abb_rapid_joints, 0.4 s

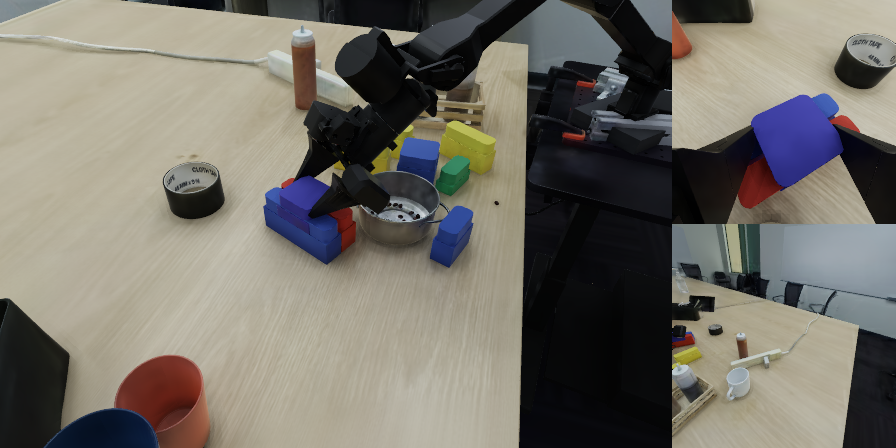R joints -2 148 121 -15 6 5, 664 -36 73, 73 -12 -68, -16 -99 1, 65. Camera 869 414 458, -36 -66 -66, -88 48 0
MoveAbsJ [-1.6,148.0,120.7,-15.3,5.7,5.0], vmax, fine, tool0;
g_MoveTo 64.8;

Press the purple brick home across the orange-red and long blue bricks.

MoveAbsJ [-1.5,147.9,120.2,-14.3,5.9,5.1], vmax, fine, tool0;
g_MoveTo 81.8;
